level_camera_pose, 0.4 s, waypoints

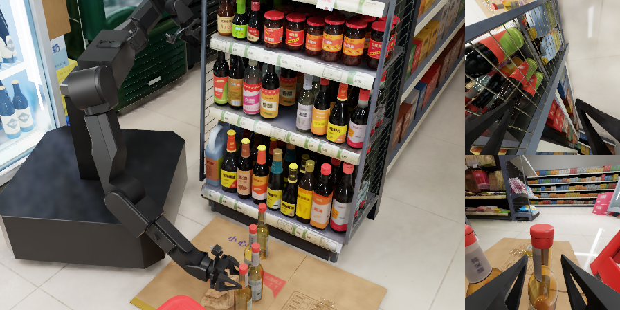R 31 1273 1164, 90 0 -43, -43 0 -90, 55. L -120 805 1933, 55 83 -7, -50 39 77, 99. Camera 1467, 0 56 83, 100 0 0
R508818541590500457457500410055 L470701733555583493450539577099

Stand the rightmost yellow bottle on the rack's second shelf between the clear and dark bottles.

R508820542591496458458499409056
